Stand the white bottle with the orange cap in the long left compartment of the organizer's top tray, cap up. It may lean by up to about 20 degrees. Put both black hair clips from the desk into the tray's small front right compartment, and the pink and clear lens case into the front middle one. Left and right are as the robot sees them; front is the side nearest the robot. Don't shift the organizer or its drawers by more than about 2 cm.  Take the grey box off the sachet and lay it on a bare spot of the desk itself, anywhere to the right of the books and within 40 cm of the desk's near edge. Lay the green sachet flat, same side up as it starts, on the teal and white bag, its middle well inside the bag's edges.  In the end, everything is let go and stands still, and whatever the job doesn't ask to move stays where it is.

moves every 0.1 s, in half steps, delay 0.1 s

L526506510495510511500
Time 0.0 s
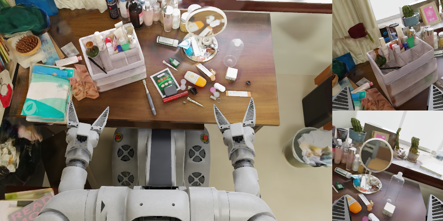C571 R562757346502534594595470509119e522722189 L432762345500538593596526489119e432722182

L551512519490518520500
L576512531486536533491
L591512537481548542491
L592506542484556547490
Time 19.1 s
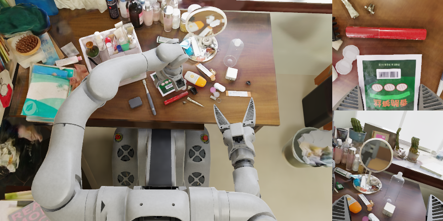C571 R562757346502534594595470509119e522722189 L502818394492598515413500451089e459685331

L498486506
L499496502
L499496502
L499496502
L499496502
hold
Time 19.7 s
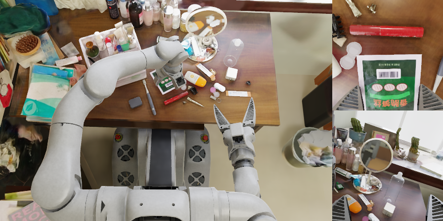C571 R562757346502534594595470509119e522722189 L502815395491598516413500451089e458683332

hold
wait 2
L491488474
L484478447
L464462425
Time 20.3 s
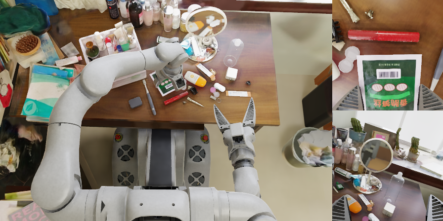C571 R562757346502534594595470509119e522722189 L501814391491598515413500451089e454679332

L450454408
L421452414
L401456425
L382464447
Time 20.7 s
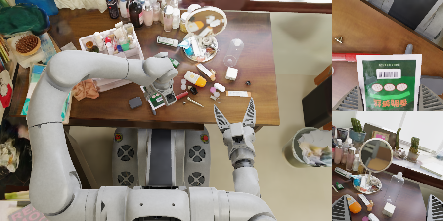C571 R562757346502534594595470509119e522722189 L489806372491599515413499451089e437666332

L376470468
L371474479
L373476477
L376476476e377484437
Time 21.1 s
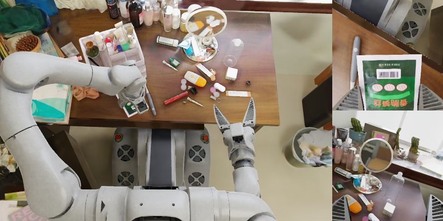C571 R562757346502534594595470509119e522722189 L463802363490598515413499451089e415657326

L379474479e376492424
L372480481
L373480492
L372482508
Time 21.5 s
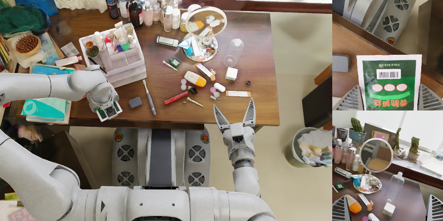C571 R562757346502534594595470509119e522722189 L436799357491599514413499451089e393655312

L373482521
L371486535e436528421
L373490544e452532438
L366502538
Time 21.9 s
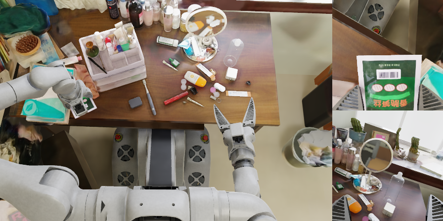C571 R562757346502534594595470509119e522722189 L410796362491598515413500451089e380657296

L369502543
L371502543
L372504540
L402522528
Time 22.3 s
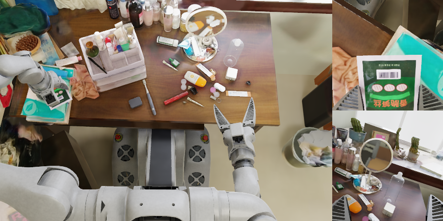C571 R562757346502534594595470509119e522722189 L384796371492598516413502450089e378659294

L429540515
L465552500e511530532
L485556494
L493548488
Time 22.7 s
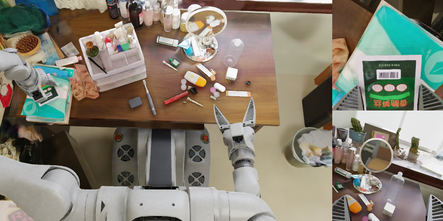C571 R562757346502534594595470509119e522722189 L373803375492598516413501450089e380662300

L492532493
L494514500
L496506501
L496502501499502502514
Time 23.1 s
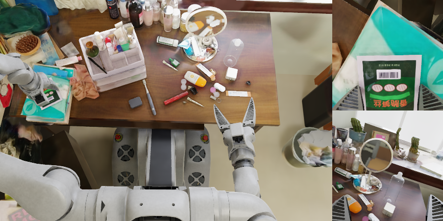C571 R562757346502534594595470509119e522722189 L373808374492599515413501450089e381665302

L496502501499502502513
L496502501499502502508
L496502499
hold
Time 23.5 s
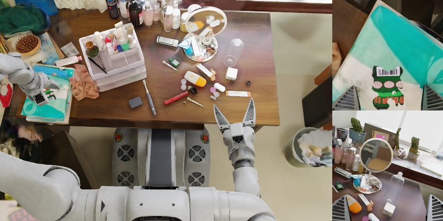C571 R562757346502534594595470509119e522723189 L373808374492598515413500451101e381665302

hold
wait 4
R509512511496494486495 L499474496
R519522522490486470495 L500448494
R525530535484476454489e620594525 L502422494
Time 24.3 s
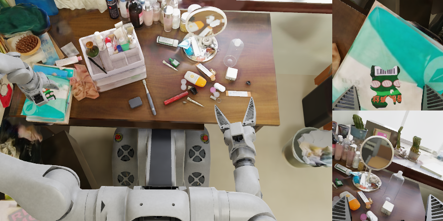C571 R563759347501536593592464513115e527726190 L372806373491598515413499451101e380663301

R529532544483470443492e651600540 L504408493
R526530547483462437489 L507422498
R524528545481460436493 L508442502
R527526541481456436490 L507470498
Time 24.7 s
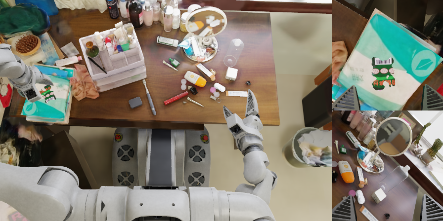C571 R569767354498549587566435538100e553742198 L372791372490598515413499451101e377658293

R527522541483454439494 L506490500
R524524540484450439491 L505500497
R522524538484448441494 L505500497
R520526533483446443491 L505500497
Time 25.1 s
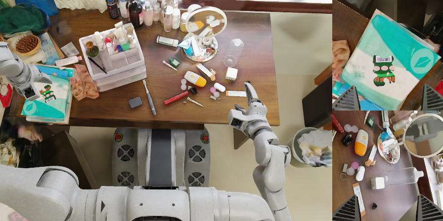C571 R575774361495562578518423562087e582745212 L372788372490598516413499451101e377658291

R521524533483444445494 L505500497
R523526534484442447491 L505500497
R525524535486440448494
R524524532486438450491e591414589
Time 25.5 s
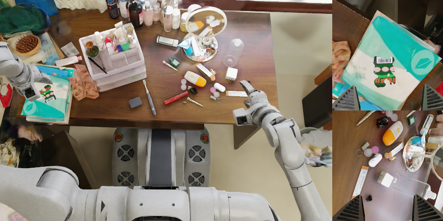C571 R580780366492574567464435567075e604736228 L372788371491598515413500451101e377658291

R524520532487436452494e580408596
R526522533486434454491
R526522533485432458494
R526522531487430461491
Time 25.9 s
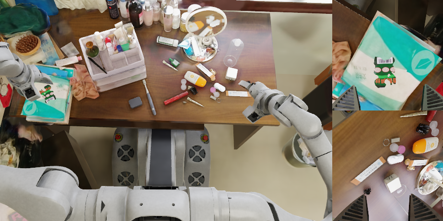C571 R584786372488583555421459545063e618720246 L373788371491598515413500451101e377658291

R532518534488430461494e518426616
R537516536490430464491e483530622
R534498562494418465494e457578648
R529500577492400464490e443570675
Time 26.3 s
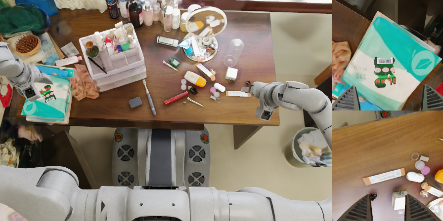C571 R590795373488590542403480515050e622709262 L373788371491598515413500451101e377658291

R523508578486388463493e447526682
R529514573482382463489e455482674
R547518568478378460493e459458663
R567520563476374460489e457450654
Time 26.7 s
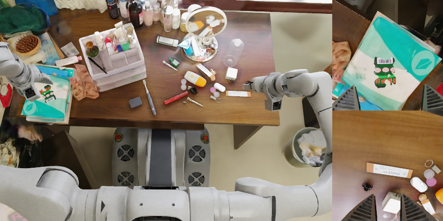C571 R590801382481591537404490475036e617716276 L373788371491598515413500451101e377658291

R579518558475370457493e449448654
R582510547474378459493e449448639
R582504526474388461500e452440628
R576490505477412466500e463444598
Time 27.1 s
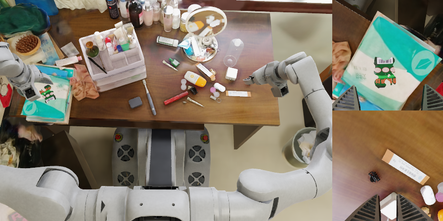C571 R593809391476594526420497440024e613715289 L373788371491598515413500451101e377658291

R561466505485444475500e477454564
R523452530501482490500
R497482516
hold
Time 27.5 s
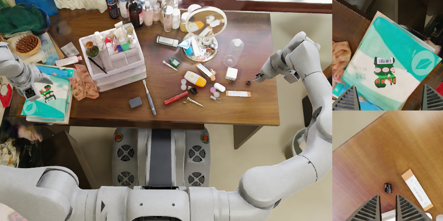C571 R601806392483598512442500418023e609709300 L373788371491598515413500451101e377658291

R504500501
R504500501
R504500499
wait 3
R496524505500498500500
R489548509499496502500
R479564506499494502500
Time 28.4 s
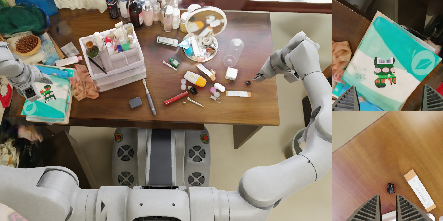C571 R601808393483598512442501418023e608710301 L373788371491598515413500451101e377658291

R478568504
R479558500e482508518
R480546496e485500514
R488512519
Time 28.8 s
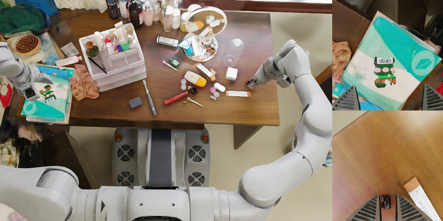C571 R599821392483598511444499417023e604714303 L373788371491598515413500451101e377658291

R486512513
R489512503
R490510497
R490506497499498502495
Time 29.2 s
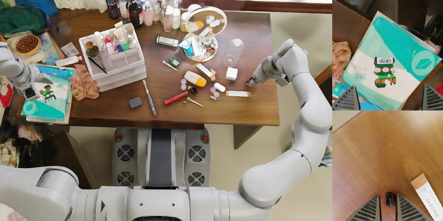C571 R599822395483598512444501417023e602714305 L373788371491598515413500451101e377658291

R490506497499498502495
R491506495499498502495
R493506496498498501495
R493504496498500501495
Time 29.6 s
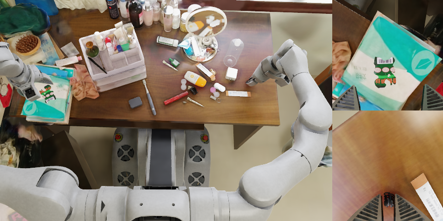C571 R598823395483598512444500417016e602714305 L373788371491598515413500451101e377658291

R494502498500500500495
R499500498500500500495
R505500497500502500495
R504500499500502500508
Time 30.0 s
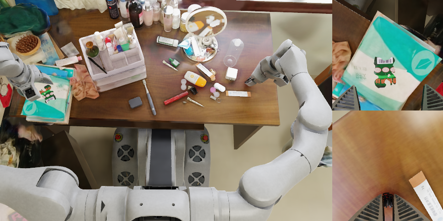C571 R597823395483598512445500417014e602714305 L373788371491598515413500451101e377658291

hold
hold
hold
R502474499
R502446499
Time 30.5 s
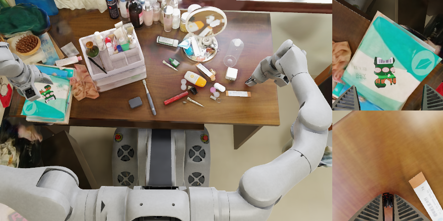C571 R597823394483598511444500417014e603713305 L373788371491598515413500451101e377658291

R490418505
R477408508
R437418509502506499500
R404430509504512499500e507458512
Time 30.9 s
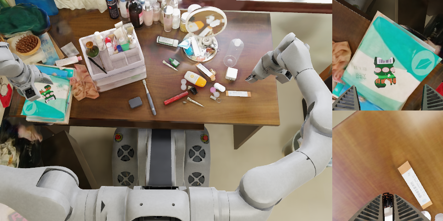C571 R593810393483598511443499418014e606708304 L373788371491598515413500451101e377658291

R383438509504514501500e494466521
R386438512504514499500
R376442512504514499500
R376450505504514501500
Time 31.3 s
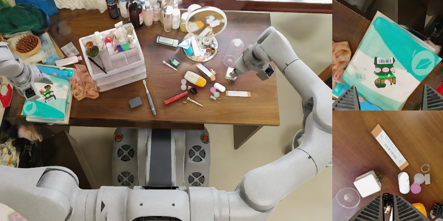C571 R571798394484598515434500425014e604703308 L373788371491598515413500451101e377658291

R376460497502516501500
R375464493500516500500
R376464491500516500500
R377442514506520500500e444460550
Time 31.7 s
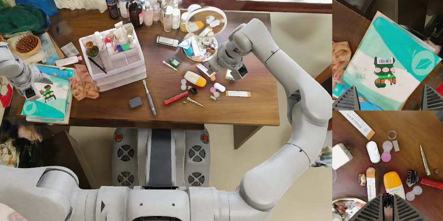C571 R546791393484597516426499433014e595704316 L373788371491598515413500451101e377658291

R363432518508522500500e435462550
R349430516508524500500e431456551
R342428518508526500500e425452549
R342426520508526500500e418450547
